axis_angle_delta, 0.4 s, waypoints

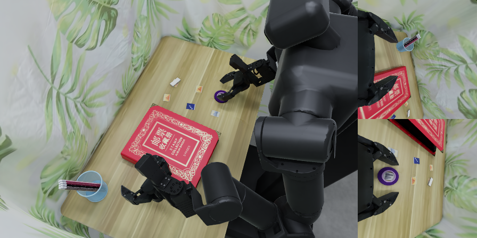R 235 -213 34, 65 10 -75, 14 -99 0, 92. L 372 336 207, 79 -20 -58, -25 -97 -1, 108. Camera 140 525 982, 19 -47 -86, -93 -37 0

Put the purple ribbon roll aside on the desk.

right position: -1.0 0.7 -0.9; rotation: 0.01 1.00 -0.06 1.0
